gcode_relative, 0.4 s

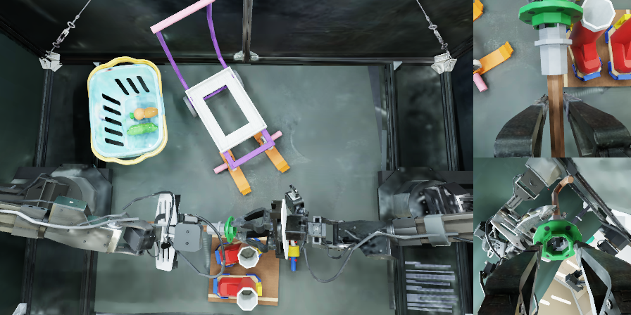R -59 13 195, 4 97 -26, -71 -16 -69, 32. L -58 108 170, 0 -60 -80, -100 0 0, 12. Camera 3 7 866, 15 2 -99, 1 -100 -1

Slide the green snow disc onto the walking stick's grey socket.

T1 G91 G1 X0.2 Y7.2 Z-1.6 A-0.1 B-0.2 C-0.5 S0.0
T2 G91 G1 X0.0 Y0.0 Z0.0 A0.0 B0.0 C0.0 S0.0
